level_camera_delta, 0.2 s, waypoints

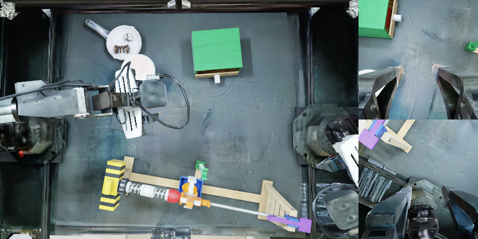R 294 533 -78, -23 96 -13, -49 0 87, 40. L -72 629 83, 55 83 9, 17 0 -98, 40. Camera 846, -2 100 7, 100 2 0

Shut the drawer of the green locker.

R500500500500500500501 L498509491499502503501
